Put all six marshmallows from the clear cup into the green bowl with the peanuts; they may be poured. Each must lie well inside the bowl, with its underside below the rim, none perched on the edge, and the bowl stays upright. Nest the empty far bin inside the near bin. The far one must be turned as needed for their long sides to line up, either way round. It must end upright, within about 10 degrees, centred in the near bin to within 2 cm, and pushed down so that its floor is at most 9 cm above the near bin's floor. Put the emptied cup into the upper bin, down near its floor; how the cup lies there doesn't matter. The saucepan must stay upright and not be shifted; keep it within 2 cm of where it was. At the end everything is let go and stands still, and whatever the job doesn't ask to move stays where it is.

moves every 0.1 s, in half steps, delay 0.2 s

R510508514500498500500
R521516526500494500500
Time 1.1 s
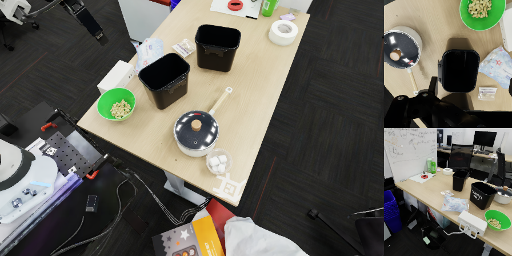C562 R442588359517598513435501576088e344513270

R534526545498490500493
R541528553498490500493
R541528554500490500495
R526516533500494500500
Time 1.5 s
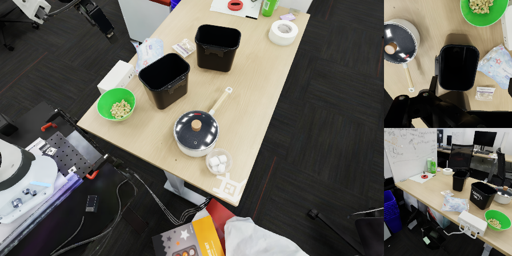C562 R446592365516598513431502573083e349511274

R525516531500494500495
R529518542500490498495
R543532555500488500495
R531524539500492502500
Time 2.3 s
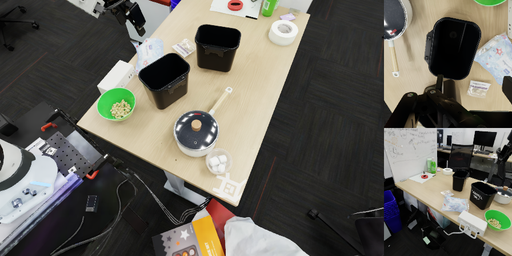C562 R459601382516598514423504563073e366507292

R528514536500492500500
R529514540500490498500
R541532554500490500500
R531526540500494500500
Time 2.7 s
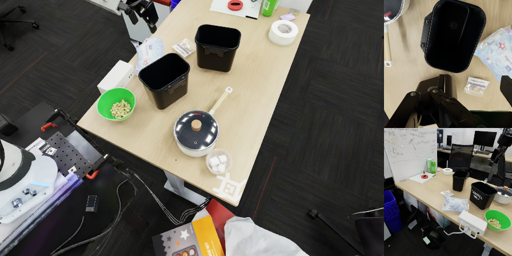C562 R465606390515598514419505558071e374507301

R528516536500492500491
R529514540500490500491
R541532554498490500493
R531526539498494500500
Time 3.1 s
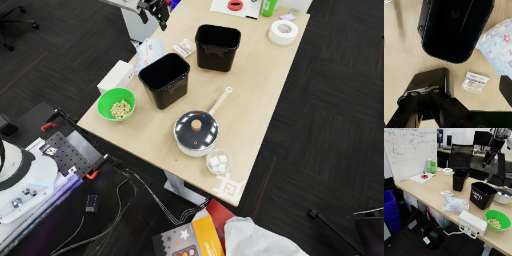C562 R472611399515598514415505552065e381510310

R528516536500494500495
R531514540500490500495
R541532554498488500495
R529526540500494500500
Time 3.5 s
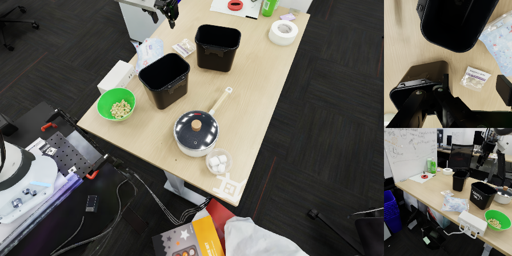C562 R478616408515598514412506547059e388514319

R528514536500494500495
R531514540500490500495
R543532555498488502500
R531528539500492500500
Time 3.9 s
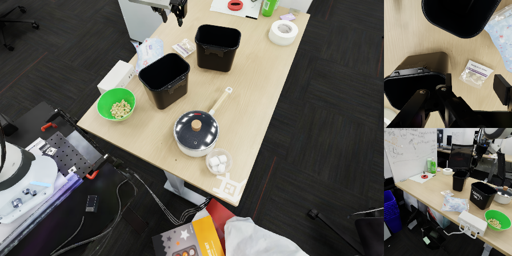C562 R485621416514598514409507541053e395520327

R528516536500494500495
R529514542500490500495
R540530556498490502500
R532526537500494500500
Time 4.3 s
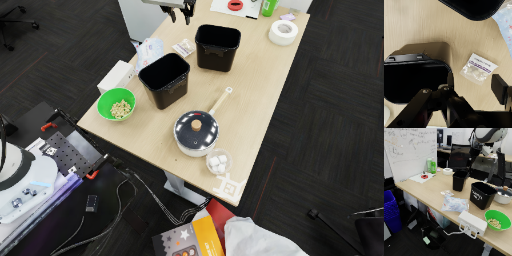C562 R491626425514598515407508535048e402527334

R527514531500494500500
R522508533500492500500
R529520538498492500500
R527522530500494500500
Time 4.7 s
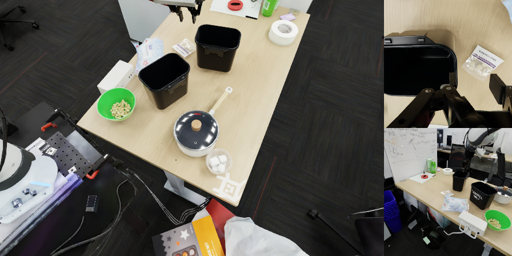C562 R497631433513598515405508529046e408536340

R518510522500496500500
R512500514
R510504514500496500494
R510508512500496500494
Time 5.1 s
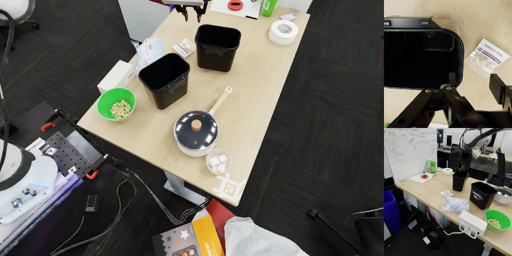C562 R502635439513598515404508526046e412544345

R510506510498498500495
R510504510
R510504512500498500500
R510506512
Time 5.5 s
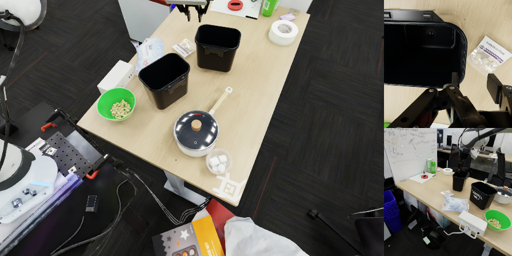C562 R503636441512598515403509524040e414548346

R507504507
hold
hold
hold
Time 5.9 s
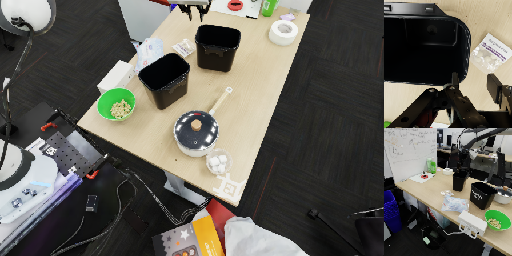C562 R505637443512598515403509523040e415552348

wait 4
R500518498
R503536496
R505560497
R507570497
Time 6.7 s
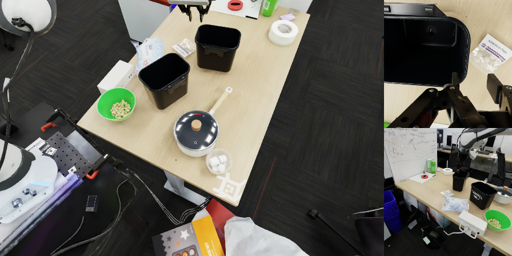C562 R505639442512598515403508523040e415552348

R506564499
R506552501
R503534505
R503526505
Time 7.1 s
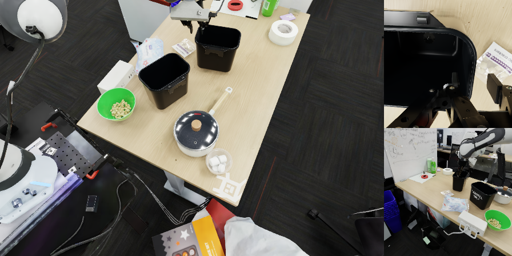C562 R505652442512598514403508523040e417557349

R503512505500502500460
R504504503500502500460
R502498502500500500463
R500502500500500500473
